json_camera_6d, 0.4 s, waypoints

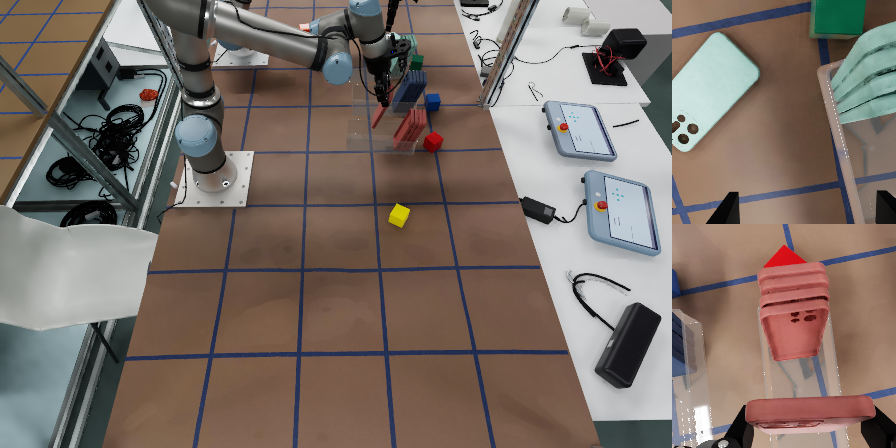R 168 -415 1149, 31 51 80, -18 86 -48, 73. L 218 -820 1448, -9 49 87, -16 85 -50, 88. Camera 1006, -1 -50 -87
{"right": {"position": [0.168, -0.415, 1.149], "rotation": [0.935, -0.004, -0.355, -0.177, 0.860, -0.478], "gripper": 0.073}, "left": {"position": [0.218, -0.820, 1.448], "rotation": [0.983, 0.183, -0.006, -0.162, 0.853, -0.496], "gripper": 0.088}}

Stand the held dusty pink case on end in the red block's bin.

{"right": {"position": [0.172, -0.409, 1.144], "rotation": [0.928, -0.102, -0.358, -0.095, 0.865, -0.492], "gripper": 0.050}, "left": {"position": [0.276, -0.892, 1.547], "rotation": [0.629, 0.674, -0.387, -0.777, 0.552, -0.303], "gripper": 0.088}}
